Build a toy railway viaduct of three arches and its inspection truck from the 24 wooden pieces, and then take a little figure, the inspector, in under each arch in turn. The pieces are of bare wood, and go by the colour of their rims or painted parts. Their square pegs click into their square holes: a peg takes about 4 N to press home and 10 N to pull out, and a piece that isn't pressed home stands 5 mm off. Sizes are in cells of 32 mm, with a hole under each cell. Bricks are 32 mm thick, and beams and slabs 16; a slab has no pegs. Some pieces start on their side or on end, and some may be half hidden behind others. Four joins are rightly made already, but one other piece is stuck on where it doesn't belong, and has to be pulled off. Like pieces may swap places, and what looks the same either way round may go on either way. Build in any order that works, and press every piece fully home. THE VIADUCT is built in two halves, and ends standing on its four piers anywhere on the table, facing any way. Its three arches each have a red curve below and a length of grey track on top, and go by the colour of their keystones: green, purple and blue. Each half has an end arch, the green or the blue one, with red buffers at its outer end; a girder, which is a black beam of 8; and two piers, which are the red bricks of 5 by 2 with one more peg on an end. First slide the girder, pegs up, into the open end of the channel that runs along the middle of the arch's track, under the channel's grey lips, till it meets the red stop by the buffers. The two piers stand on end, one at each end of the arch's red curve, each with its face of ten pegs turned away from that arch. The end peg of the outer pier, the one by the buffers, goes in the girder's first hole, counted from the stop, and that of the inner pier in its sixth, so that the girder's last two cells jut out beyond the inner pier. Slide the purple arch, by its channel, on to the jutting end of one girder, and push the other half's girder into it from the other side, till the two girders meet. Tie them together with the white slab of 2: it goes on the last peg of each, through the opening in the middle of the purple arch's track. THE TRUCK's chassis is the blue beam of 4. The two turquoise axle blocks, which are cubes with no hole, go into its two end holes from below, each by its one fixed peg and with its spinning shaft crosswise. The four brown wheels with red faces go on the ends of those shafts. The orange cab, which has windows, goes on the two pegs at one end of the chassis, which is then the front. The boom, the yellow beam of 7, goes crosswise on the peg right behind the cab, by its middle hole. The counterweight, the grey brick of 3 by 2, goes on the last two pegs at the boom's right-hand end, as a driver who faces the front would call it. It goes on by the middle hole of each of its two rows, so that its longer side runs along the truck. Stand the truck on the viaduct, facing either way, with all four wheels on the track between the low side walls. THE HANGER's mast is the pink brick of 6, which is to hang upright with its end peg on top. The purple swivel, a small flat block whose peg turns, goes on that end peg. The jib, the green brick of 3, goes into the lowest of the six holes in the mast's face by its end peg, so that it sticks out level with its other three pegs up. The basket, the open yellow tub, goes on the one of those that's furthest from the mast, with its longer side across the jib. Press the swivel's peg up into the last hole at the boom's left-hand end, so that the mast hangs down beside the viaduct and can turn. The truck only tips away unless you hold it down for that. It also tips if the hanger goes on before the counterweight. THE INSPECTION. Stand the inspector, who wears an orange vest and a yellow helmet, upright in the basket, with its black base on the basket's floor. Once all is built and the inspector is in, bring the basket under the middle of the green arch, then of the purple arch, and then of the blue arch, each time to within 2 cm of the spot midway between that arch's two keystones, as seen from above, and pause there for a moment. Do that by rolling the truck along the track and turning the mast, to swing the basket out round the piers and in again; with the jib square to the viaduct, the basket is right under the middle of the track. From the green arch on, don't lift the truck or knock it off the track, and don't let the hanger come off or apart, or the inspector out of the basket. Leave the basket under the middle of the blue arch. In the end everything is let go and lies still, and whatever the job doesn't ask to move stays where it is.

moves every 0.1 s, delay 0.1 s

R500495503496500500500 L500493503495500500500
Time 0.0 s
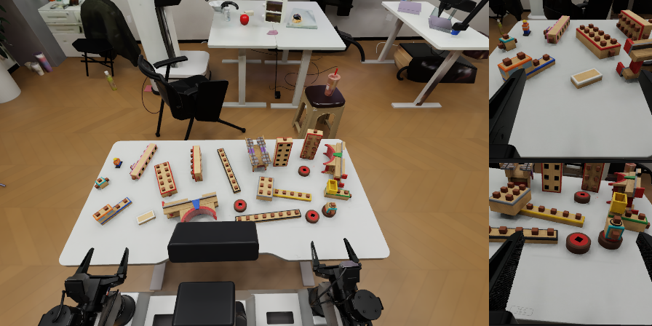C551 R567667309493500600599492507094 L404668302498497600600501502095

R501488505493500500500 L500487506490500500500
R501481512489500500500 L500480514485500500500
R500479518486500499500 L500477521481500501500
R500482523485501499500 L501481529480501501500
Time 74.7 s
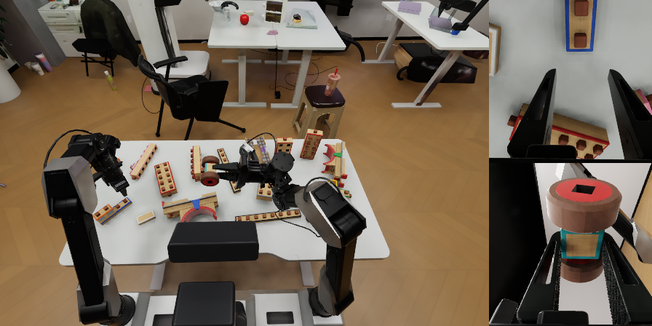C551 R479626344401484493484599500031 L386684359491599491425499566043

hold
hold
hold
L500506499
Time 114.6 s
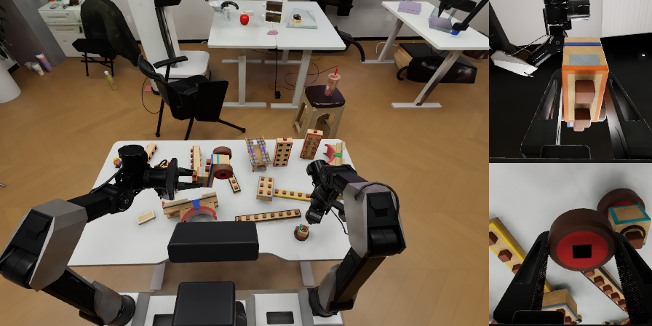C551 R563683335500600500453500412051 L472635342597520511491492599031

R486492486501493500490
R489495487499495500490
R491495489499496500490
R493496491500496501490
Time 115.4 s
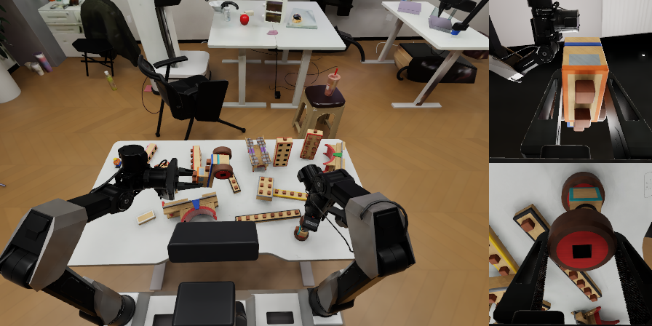C551 R557679328500600500463500407051 L472635342597520511491492599031

R497507497
R498505498
R499502498
hold
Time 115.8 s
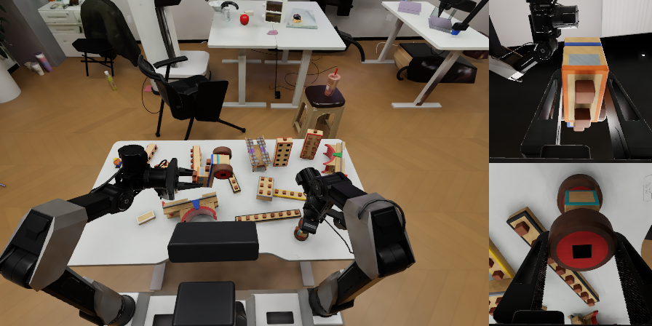C551 R556682327500600500464500407051 L472635342597520511491492599031

hold
hold
hold
hold
hold
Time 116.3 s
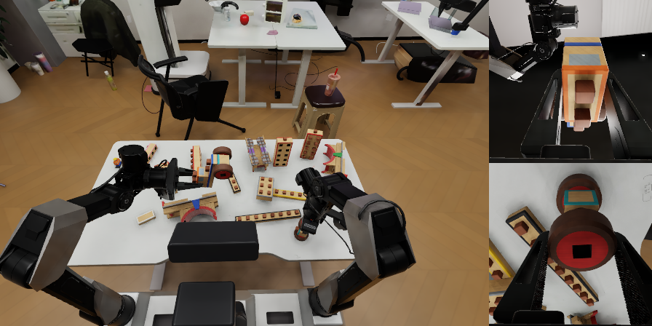C551 R556682327500600500464500407051 L472635342597520511491492599031

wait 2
R500501500500501500490
R500503500500502500490
R500505500500503500490
R500506499500503500490
R500506499
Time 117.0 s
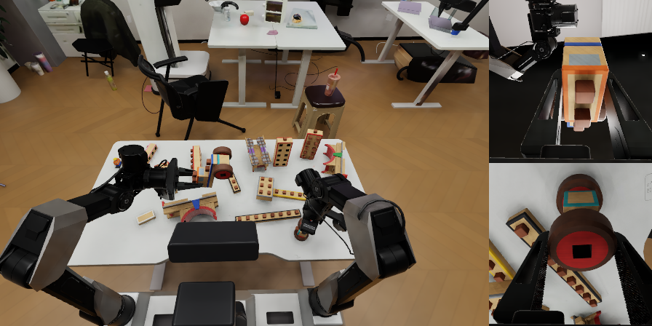C551 R556683327500600501461500408051 L472635342597520511491492599031

R500506499
R500505500
R501504500
R500502500
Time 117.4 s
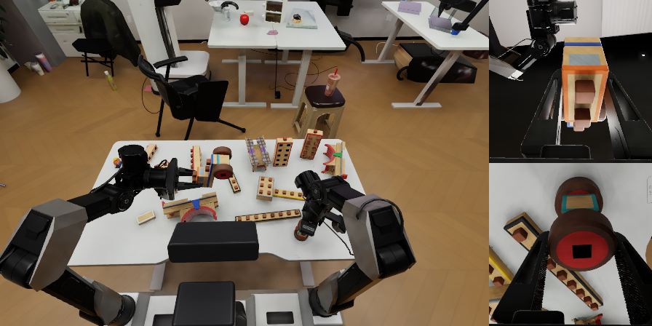C551 R556685327500600501461501408051 L472635342597520511491492599031

hold
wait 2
R501503499
R501505499
R501505498499500500490
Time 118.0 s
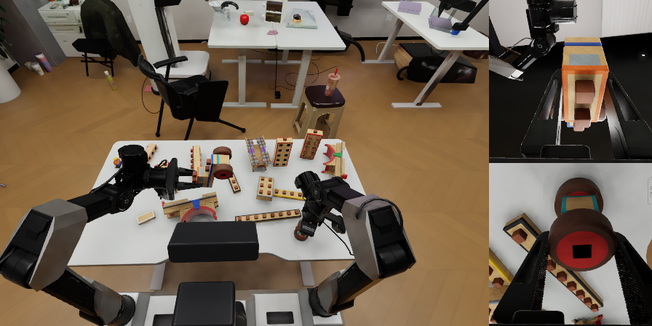C551 R556685327500600501461501408051 L472635342597520511491492599031

R500506497
R500507496498499500490
R501507496
R500502499
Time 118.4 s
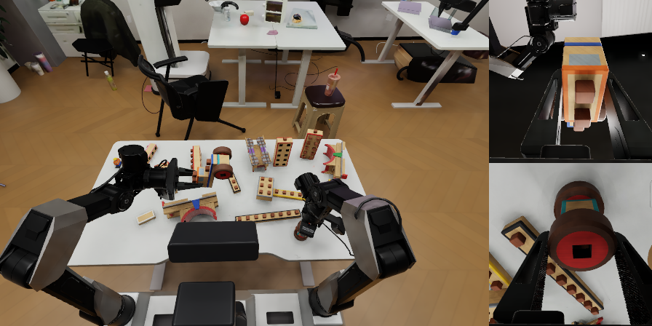C551 R556687326499600501461501408051 L472635342597520511491492599031

R499499501500500500490
hold
hold
hold
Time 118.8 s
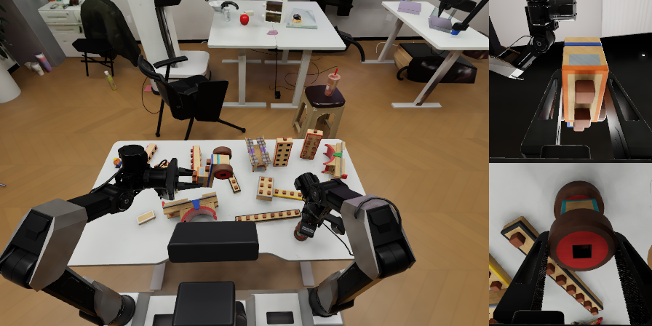C551 R556687326500600501461501408051 L472635342597520511491492599031

hold
R500499500500500500522
R500500500500500500522
R500500500500500500518
hold
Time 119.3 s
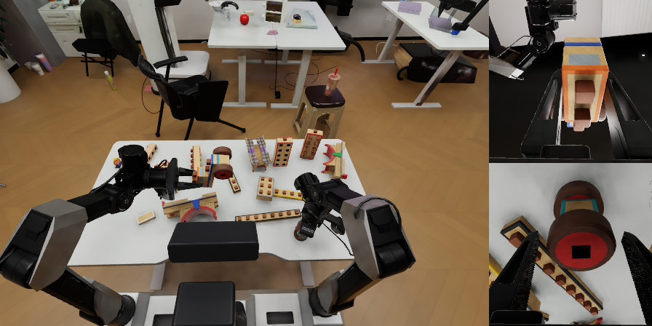C551 R556687326500600501461501408072 L472635342597520511491492599031

hold
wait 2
R500491500
R500483500
R502471499501495502500
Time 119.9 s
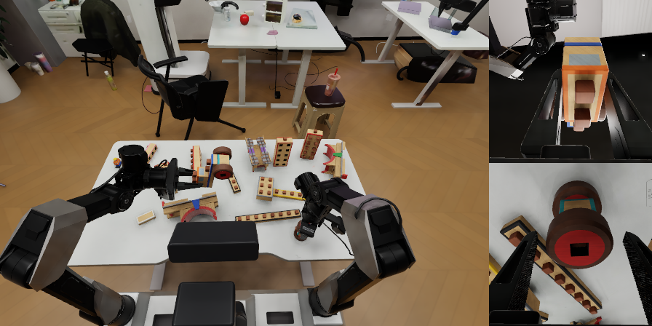C551 R556685326500600500461500408072 L472635342597520511491492599031

R503463496502490503500
R506462493503486504482
R507465490502483504482
R507468487502484504490
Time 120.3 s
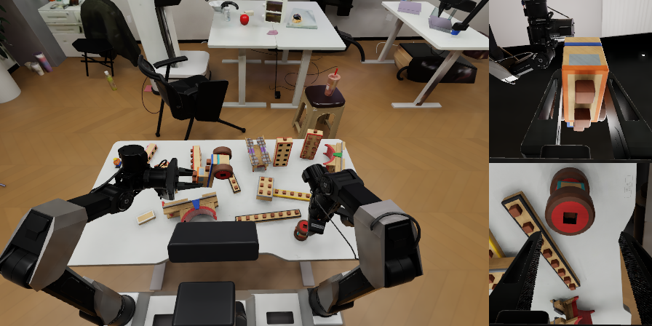C551 R557672323495600500479499402060 L472635342597520511491492599031

R506470486503484505500
R505473485503483505500
R505475485503484505500
R503479491505484505500
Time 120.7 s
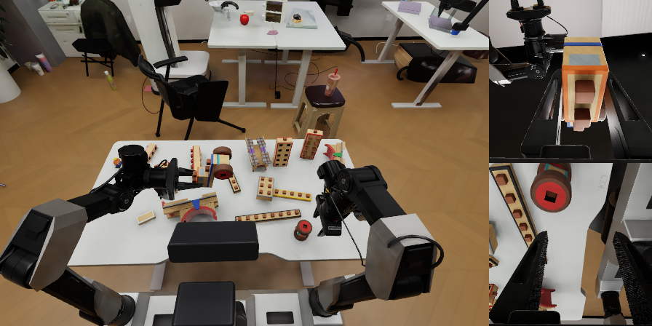C551 R559661317488599500505501400055 L472635342597520511491492599031

R502482496508485505500
R502486502509485504500
R502488504510486504500
R501491505509486504500
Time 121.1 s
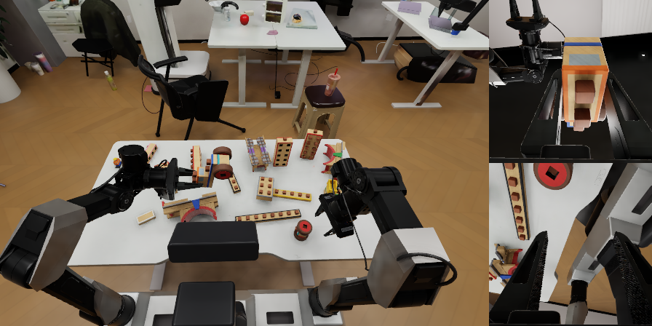C551 R559655316480598506529512405055 L472635342597520511491492599031

R501492504509485503500
R501494503509484503500
R501495502508484504500
R501497502508485503500
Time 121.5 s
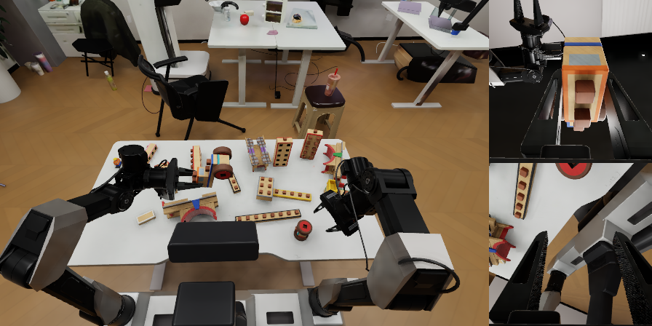C551 R559652318471595513553527420055 L472635342597520511491492599031

R501498502507485503500
R500498501508485503500
R501499501508485503500
R501500501508485503500
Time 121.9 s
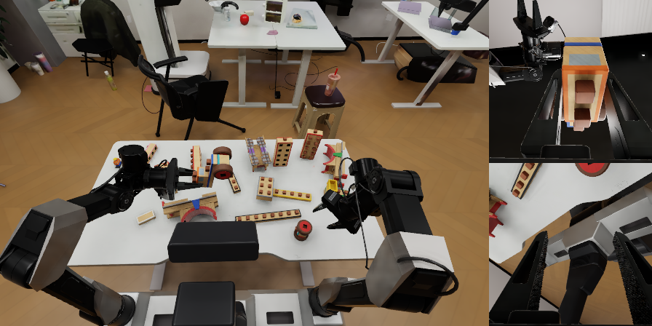C551 R559651319464592516567538436055 L472635342597520511491492599031

R501500501508486502500
R501500500508485502500
R501500501509485502500
R501501501509486502500
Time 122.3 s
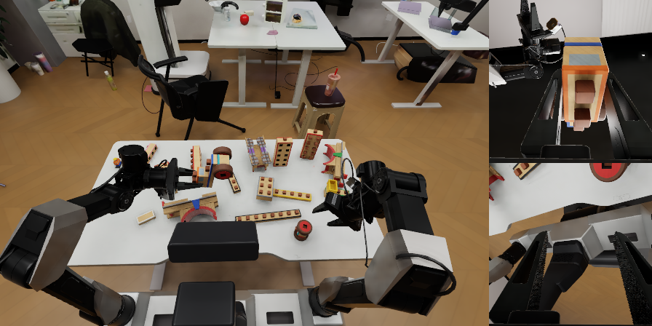C551 R559650319456588518578548460055 L472635342597520511491492599031

R501501501509486502500
R502502501509485502500
R502503500509486502500
R502504500508486502500
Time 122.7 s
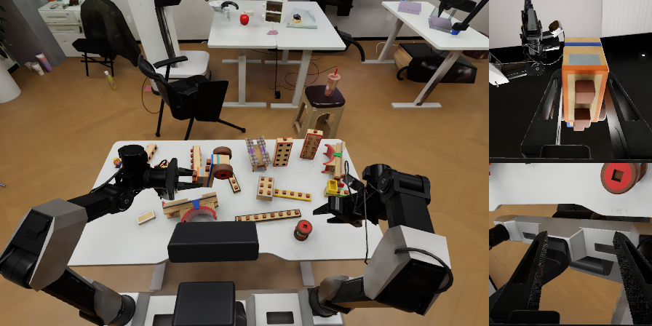C551 R559650320449584520583554487055 L472635342597520511491492599031

R503504499509486501500
R503505499509486501500
R502505499509486501500
R502505499510486501500
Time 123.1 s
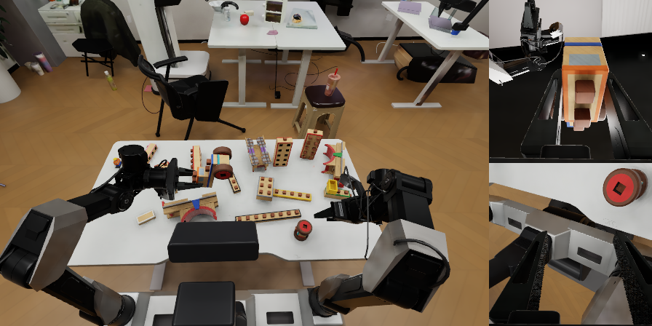C551 R559651320443580520582555515055 L472635342597520511491492599031

R503506499510487502500
R503506498510487502500
R503506498510487502500
R503507498511487502500
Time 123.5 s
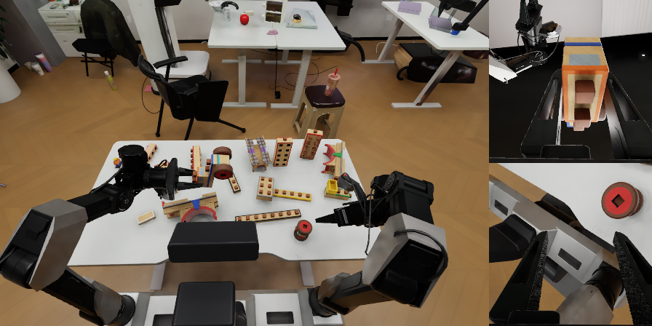C551 R560653320437575520575552542055 L472635342597520511491492599031

R503508498511487503500
R503510497510488504500
R503511497510488505500
R504515499511489505500
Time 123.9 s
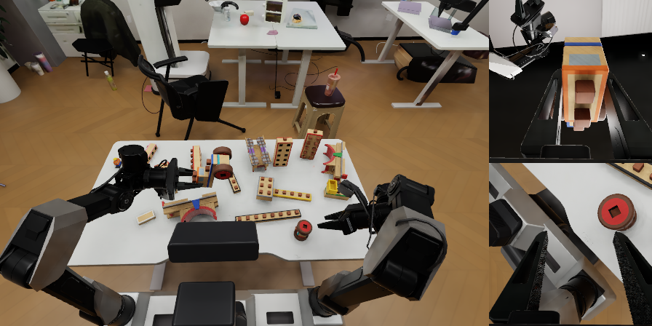C551 R561656319430569519561544565055 L472635342597520511491492599031

R506519501511490505500
R509525504513491504500
R511528507514492503500
R512532507514493502500
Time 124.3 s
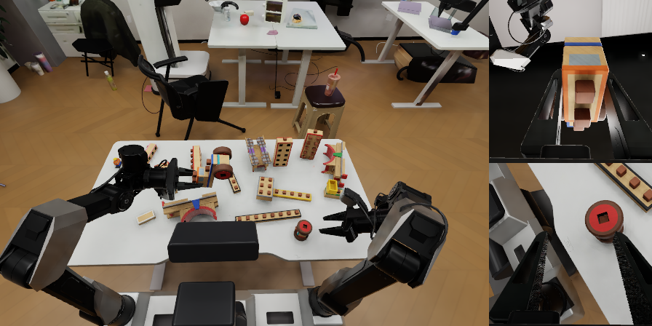C551 R564664320423561520547532583055 L472635342597520511491492599031

R511533505514493502500
R506522502508497502500
R504519500506498502500
R503519500509497500500
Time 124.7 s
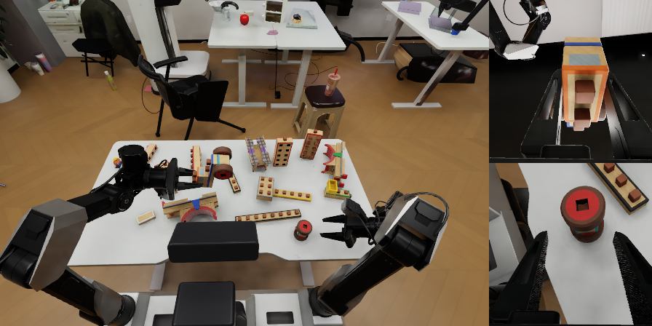C551 R567674322420555524538517591055 L472635342597520511491492599031

R504521499508498501500
R503516499506498501500
R500512500504499501500
R497510500503499500500
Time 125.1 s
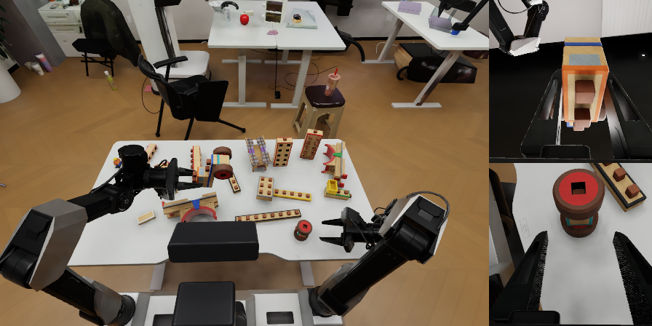C551 R568682323419551527535506594055 L472635342597520511491492599031

R496509500502499500500
R496508500502499500500
R496507500503499500500
R496507500503499500500
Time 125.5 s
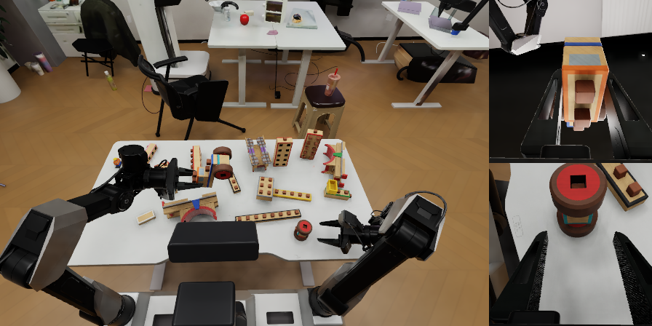C551 R567685323419551528534502594055 L472635342597520511491492599031

R497507500
R498504499
R499502499
hold
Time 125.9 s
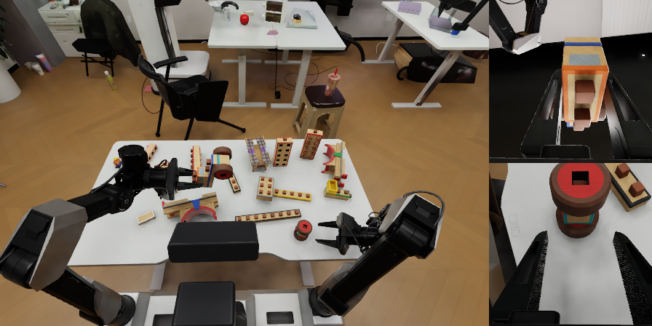C551 R566686323418550528533501594055 L472635342597520511491492599031

hold
R494503502501499501500
R489506503
R484509504
R483509504
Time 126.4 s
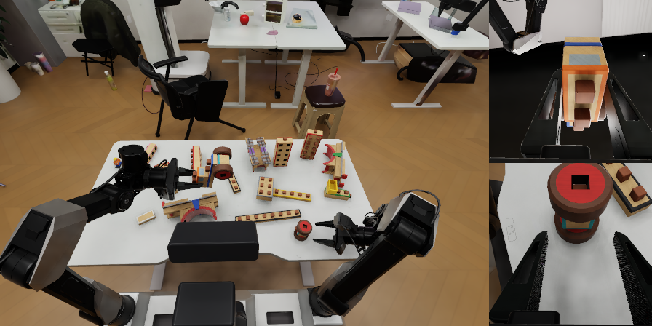C551 R563689324418549529533500594055 L472635342597520511491492599031

R485507503501498500500
R488506503
R490505502
R491504501
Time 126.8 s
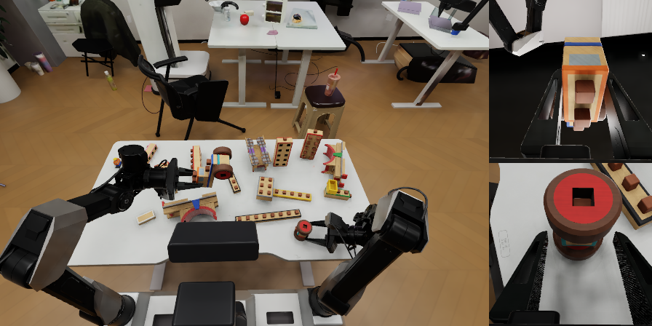C551 R558691326417549528532500595055 L472635342597520511491492599031

R493504501
R494503501
R494503501
R494503502
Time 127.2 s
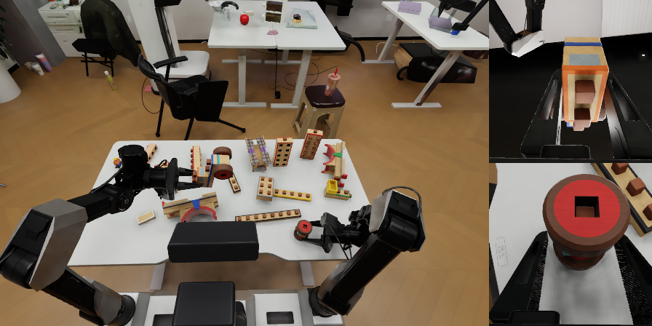C551 R556693326417549528532500595055 L472635342597520511491492599031

R495503501
R497501500500500500460
R498500500500500500460
R499500500500500500460
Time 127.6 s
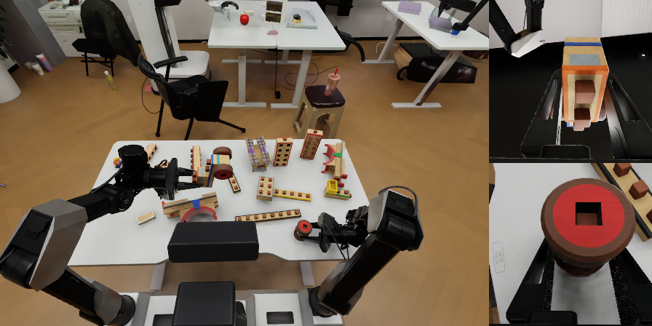C551 R555694327417549528532500595036 L472635342597520511491492599031

R499500499500500500470
R500500499500500500470
R500500499500500500470
hold
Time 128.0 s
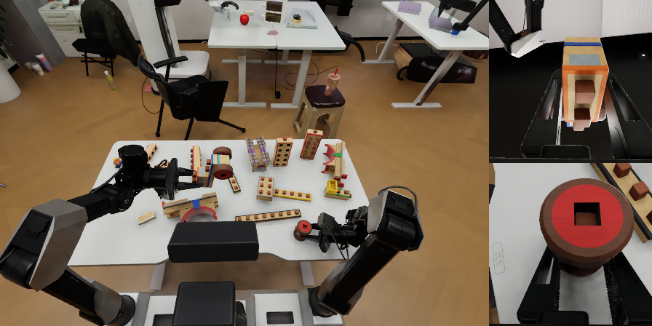C551 R554694327417549528532500595031 L472635342597520511491492599031

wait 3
R500493500 L502502500504501499490
R499487500 L505505500508503499490
R496478503500499501490 L508509500512505499490
R492473505499498501490 L511512499514506498490
R483473509496497502490 L511512499514506498490
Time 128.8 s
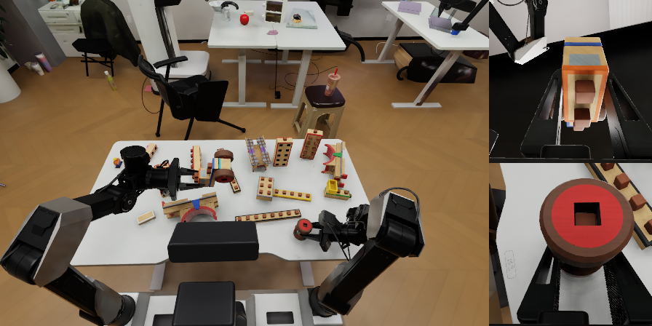C551 R553688326417548526531503595031 L474636343598517510494477597031

R475475511494495503490 L511512498514507499490
R480484508497495503490 L507508499509505499490
R480484508496495503490 L507506499508504499490
R475481510492496504490 L509508499512505499490
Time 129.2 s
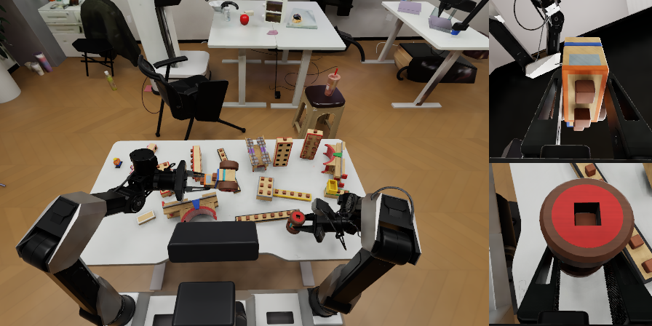C551 R545680329414547518527513595031 L477640343599515506500461592031

R478484509496495503490 L508507498509504499490
R478484508496494503490 L508508499509504499490
R474481510492495504490 L508509499512505498490
R478485509495496503490 L507507499509505499490
